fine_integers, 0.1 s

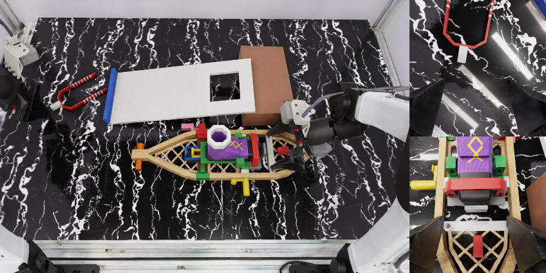R 295 -190 52, 0 89 -46, 100 0 0, 85. L 407 403 73, 41 -49 -77, -67 -73 11, 83. Camera -10 -11 724, 45 -1 -89, 0 -100 1
29471,-19026,5212,-15509,-15588,-9393,8503,40727,40274,7325,25094,-9176,8336,8280

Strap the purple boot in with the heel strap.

29921,-17382,5487,-14828,-14935,-9988,8514,41744,41300,5128,23672,-11925,9833,8285
